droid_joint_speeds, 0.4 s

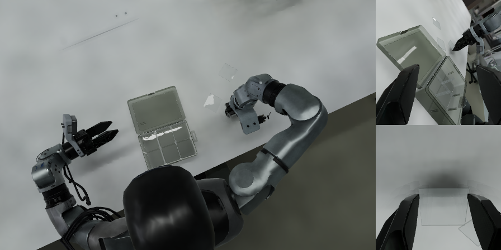R joints -79 -81 97 -2 -48 -47 28, 182 -248 25, -9 1 -100, 5 100 0, 47. L joints -33 52 0 9 -51 64 -71, 264 117 138, 15 -97 -21, -61 -26 75, 58. Camera 117 -45 864, 10 -5 -99, -39 -92 1

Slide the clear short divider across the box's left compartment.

[-0.17, 0.08, -0.13, -0.46, -0.03, 0.25, 0.39, 0.57, -0.20, -0.15, -0.13, -0.02, 0.01, 0.12, 0.15, 0.68]
